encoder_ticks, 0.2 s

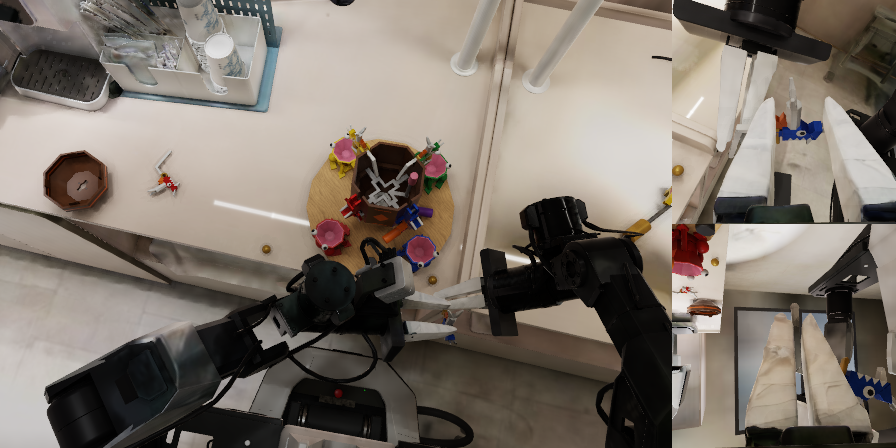R joints 17 118 -93 62 43 91, 291 -112 180, -18 69 -70, -97 -26 0, 4. L joints -49 112 -57 -41 -31 -11, 260 -100 248, 13 -96 -25, -91 -21 34, 32. Camera 164 24 935, 27 5 -96, 17 -99 0
2239,3389,993,2749,2532,3082,4,1491,3318,1396,1581,1691,1918,32

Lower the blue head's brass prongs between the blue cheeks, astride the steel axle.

2239,3389,993,2749,2533,3082,0,1476,3344,1362,1590,1709,1914,32
